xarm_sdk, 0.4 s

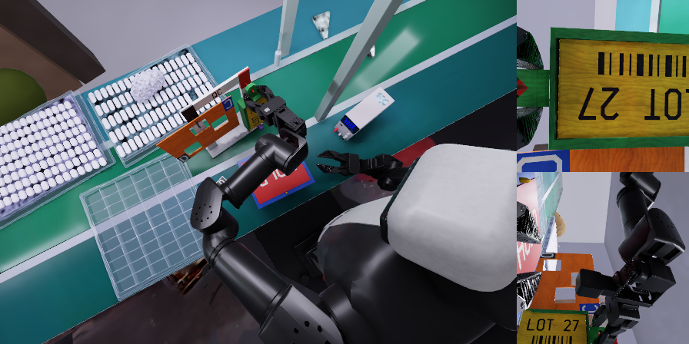R 265 -111 159, 57 78 26, 80 -59 1, 30. L 600 -11 261, 93 7 -37, -8 100 0, 38. Camera 227 192 927, 16 -10 -98, -53 -85 0
right.set_servo_cartesian([265.3, -111.0, 158.6, 2.2, -74.7, -128.5])
right.set_gripper_position(272)
left.set_servo_cartesian([599.9, -11.5, 261.0, 179.5, 68.3, -176.0])
left.set_gripper_position(348)

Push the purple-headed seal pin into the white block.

right.set_servo_cartesian([265.3, -111.1, 158.4, 2.2, -74.7, -128.4])
right.set_gripper_position(273)
left.set_servo_cartesian([607.4, -11.3, 259.4, 179.5, 68.2, -176.1])
left.set_gripper_position(0)
